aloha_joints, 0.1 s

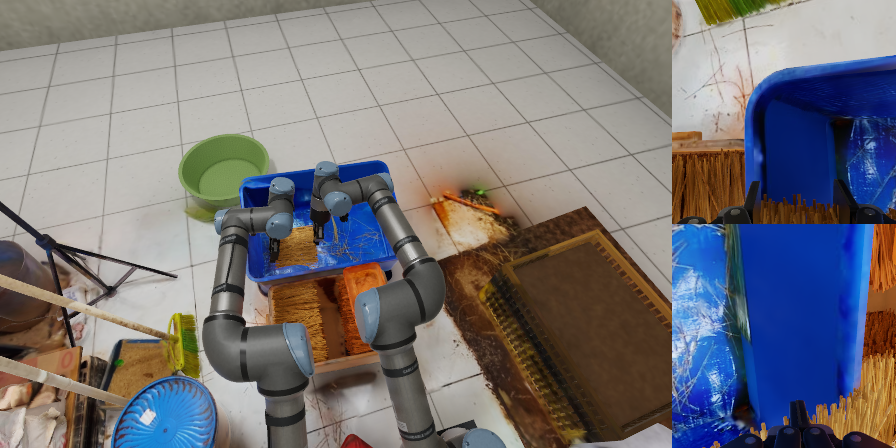R joints 93 -34 39 -80 -76 101, 760 -66 357, -26 22 -94, -95 13 29, 0. L joints -100 -144 -43 -96 104 -93, 747 99 364, -16 27 -95, 97 -13 -20, 53. Camera 63 51 1509, 54 -15 -83, -27 -96 0
[-1.748, -2.505, -0.745, -1.683, 1.807, -1.624, 0.61, 1.631, -0.595, 0.681, -1.404, -1.334, 1.759, 0.00]

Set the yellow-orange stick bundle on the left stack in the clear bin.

[-1.749, -2.486, -0.767, -1.689, 1.796, -1.621, 0.61, 1.643, -0.608, 0.694, -1.398, -1.321, 1.765, 0.00]
